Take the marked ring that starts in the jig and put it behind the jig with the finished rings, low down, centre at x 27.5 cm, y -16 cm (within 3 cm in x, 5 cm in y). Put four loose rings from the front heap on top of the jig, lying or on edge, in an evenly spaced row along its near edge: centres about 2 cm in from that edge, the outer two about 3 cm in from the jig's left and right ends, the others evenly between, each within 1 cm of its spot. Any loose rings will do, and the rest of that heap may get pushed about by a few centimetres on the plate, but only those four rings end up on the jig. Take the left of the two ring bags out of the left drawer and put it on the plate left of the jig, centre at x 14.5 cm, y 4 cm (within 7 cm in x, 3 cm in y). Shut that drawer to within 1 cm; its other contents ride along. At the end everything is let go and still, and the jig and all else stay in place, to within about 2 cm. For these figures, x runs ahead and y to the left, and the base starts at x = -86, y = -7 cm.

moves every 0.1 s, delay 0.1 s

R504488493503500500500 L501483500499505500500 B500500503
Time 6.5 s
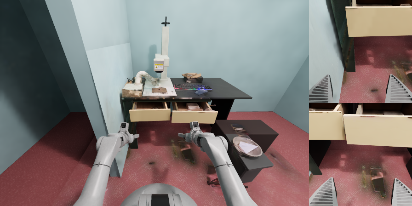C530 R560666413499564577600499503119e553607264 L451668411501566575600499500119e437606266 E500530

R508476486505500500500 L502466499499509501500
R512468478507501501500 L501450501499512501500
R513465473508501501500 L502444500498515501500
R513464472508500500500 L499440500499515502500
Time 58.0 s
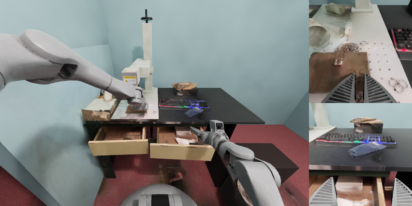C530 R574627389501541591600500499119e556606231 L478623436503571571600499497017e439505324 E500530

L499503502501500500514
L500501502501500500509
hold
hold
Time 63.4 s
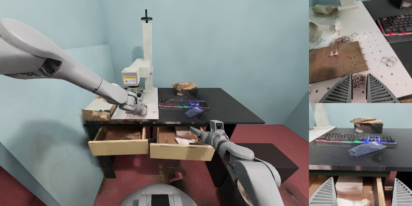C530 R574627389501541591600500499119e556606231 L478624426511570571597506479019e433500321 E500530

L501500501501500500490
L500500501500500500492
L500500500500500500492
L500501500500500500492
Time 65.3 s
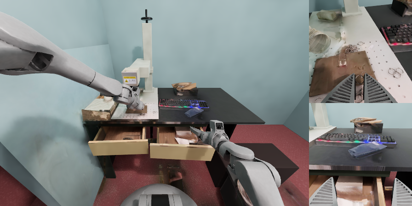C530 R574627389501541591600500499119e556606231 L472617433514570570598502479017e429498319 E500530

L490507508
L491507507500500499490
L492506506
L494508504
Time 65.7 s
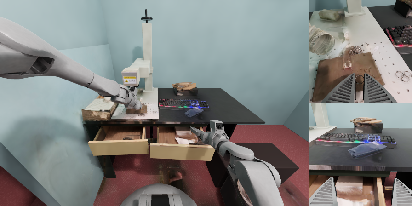C530 R574627389501541591600500499119e556606231 L469619435515569571598501479017e429500320 E500530

L497509502
L499510501e496509502
L499508501e496508502
L497509500499500499508
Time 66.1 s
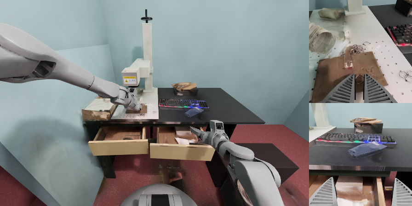C530 R574627389501541591600500499119e556606231 L469622436515569570598500479017e428502321 E500530

L498508500
L498506500
L499504500500500501514
L499502501500500501508
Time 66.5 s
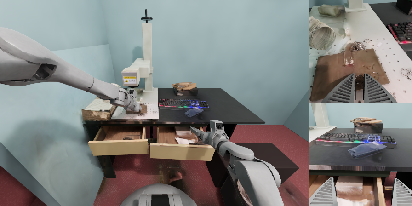C530 R574627389501541591600500499119e556606231 L468624436515570570598500479022e428504321 E500530

hold
hold
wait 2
L500492498
L499483495
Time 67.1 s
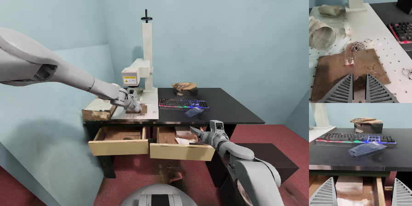C530 R574627389501541591600500499119e556606231 L468624435515570570598500479026e428503321 E500530

L499486498
L499494500
hold
hold
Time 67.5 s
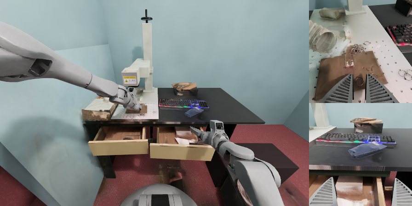C530 R574627389501541591600500499119e556606231 L468620435515570570598500479026e426500319 E500530

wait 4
L497499495500499500506
L494498490500499500506
L494495489
L494493490
L494493490501499499500
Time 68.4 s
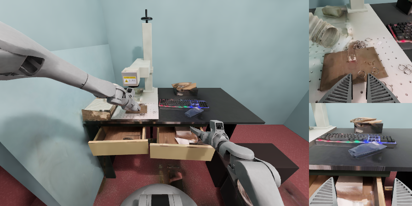C530 R574627389501541591600500499119e556606231 L465619430514571569598500480031e423499317 E500530

L496495494
L496497494
L494498491
L494498490501499500500
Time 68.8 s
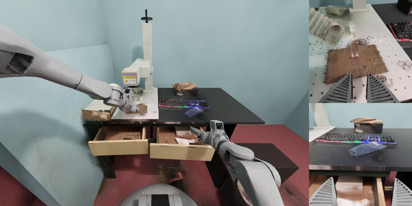C530 R574627389501541591600500499119e556606231 L463619425514570570598500481031e419497315 E500530

L495497491
L495498491
L495498492501499500500e488502494
L496498494e489502495
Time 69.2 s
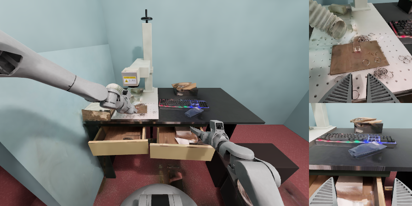C530 R574627389501541591600500499119e556606231 L460618421512570571598500483031e415496313 E500530

L497500493
L497500493
L498498497
L498499498
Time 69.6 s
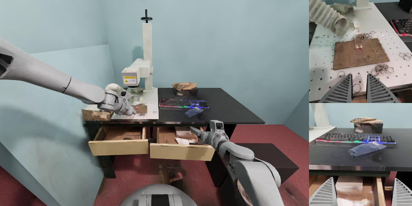C530 R574627389501541591600500499119e556606231 L459619418512570570599500483031e413497311 E500530

L498500497501499500500
L498500497
L499500498
L499499498
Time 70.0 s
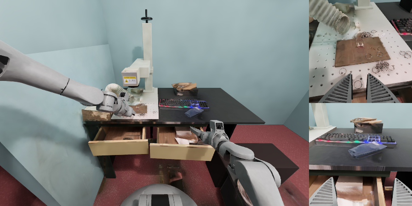C530 R574627389501541591600500499119e556606231 L458620416512570571599500484031e412497311 E500530

L499499498
L498500498
L498500498
L499499498
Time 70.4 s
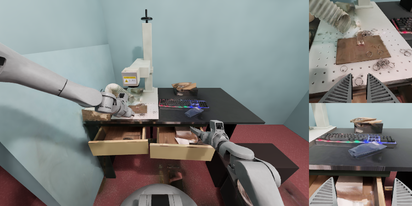C530 R574627389501541591600500499119e556606231 L457620415512570571599500484031e411497310 E500530

L499499498500499500500
L498500498
L499500497e494503498
L499500498
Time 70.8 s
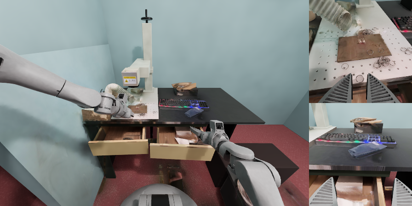C530 R574627389501541591600500499119e556606231 L456620413511570571599500485031e410497309 E500530

hold
hold
hold
hold
hold
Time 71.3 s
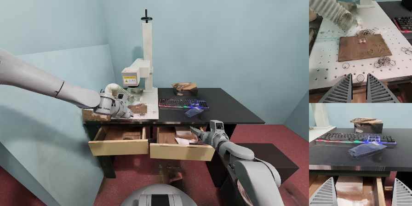C530 R574627389501541591600500499119e556606231 L456620413511570571599500485031e409497309 E500530

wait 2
L500502501
L500503502
L501503504
L502503505
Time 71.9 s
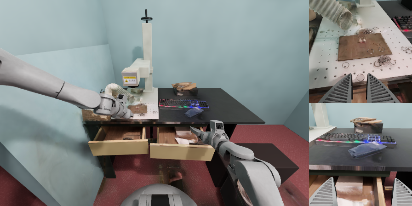C530 R574627389501541591600500499119e556606231 L456621414511570571599500485031e409498309 E500530

L501504504
L500503504
L501503504
L501503504
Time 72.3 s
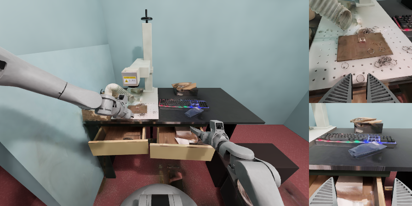C530 R574627389501541591600500499119e556606231 L456623415511570571599501484031e410499311 E500530

L501503504
L501503505
L501503505
L501504504
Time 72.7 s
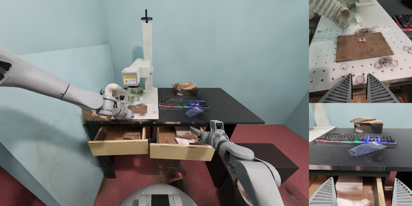C530 R574627389501541591600500499119e556606231 L457624416511570571599501484031e411500312 E500530

L501504504
L501503503
L501503502
L501502502
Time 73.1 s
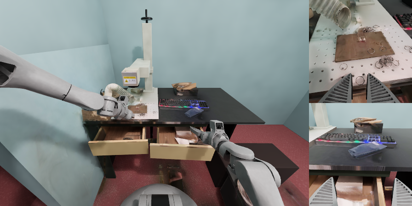C530 R574627389501541591600500499119e556606231 L457626417511570571599501484031e412501313 E500530

L500502501
hold
L500501501
hold
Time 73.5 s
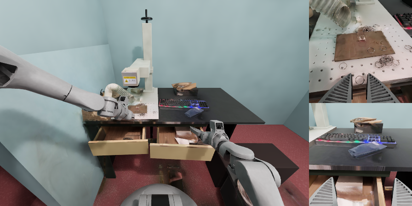C530 R574627389501541591600500499119e556606231 L457626417511570571599500485031e412502313 E500530

L500501502
L500502501
L500500500
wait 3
L500500501
L499500503
L499501502
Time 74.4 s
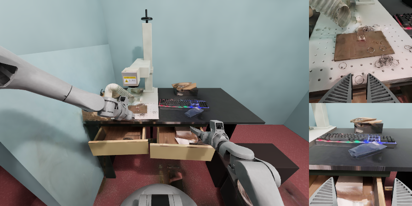C530 R574627389501541591600500499119e556606231 L457626417511570571599500485031e412502313 E500530

L500502501
L500503500
L500503501
L500500500
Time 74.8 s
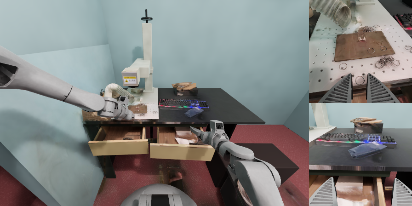C530 R574627389501541591600500500119e556606231 L457626417511570571599500485031e412502313 E500530

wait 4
L500502500
L500502500
L500502501
L500502501500500500478
L500502500500500500478
L500502500500500500490
hold
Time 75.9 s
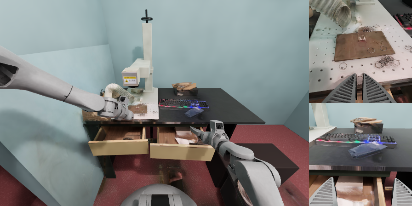C530 R574627389501541591600500499119e556606231 L457626417511570571599500485013e412501313 E500530

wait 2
L500491501500500500505
L500480501
L500484501
L500493501
